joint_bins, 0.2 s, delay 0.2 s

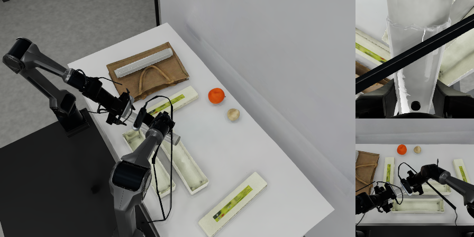R joints 34 111 -76 28 46 -100, 277 31 181, 2 43 -90, -83 -50 -26, 43. L joints -44 73 -31 16 29 8, 208 150 183, 40 -21 -89, 83 49 26, 70. Camera 85 -472 1157, 26 44 -86, 86 -52 0

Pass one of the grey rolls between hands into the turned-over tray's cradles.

127 129 130 125 127 129 0 121 108 119 123 158 126 180
